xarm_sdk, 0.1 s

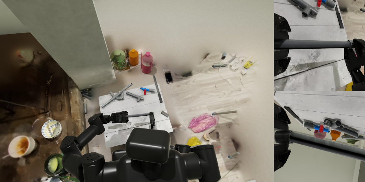R 376 -93 140, 97 -7 -24, 25 22 94, 27. L 378 115 136, 21 -60 -78, -97 0 -26, 21. Camera 57 43 1509, 37 -2 -93, -9 -100 -1
right.set_servo_cartesian([376.4, -93.0, 140.0, 104.5, 13.5, 89.5])
right.set_gripper_position(277)
left.set_servo_cartesian([377.7, 115.3, 136.3, -161.8, -35.2, -100.6])
left.set_gripper_position(212)

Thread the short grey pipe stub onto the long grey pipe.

right.set_servo_cartesian([376.1, -87.4, 141.0, 109.4, 10.7, 90.1])
right.set_gripper_position(0)
left.set_servo_cartesian([377.2, 113.9, 137.0, -161.7, -35.4, -100.8])
left.set_gripper_position(0)
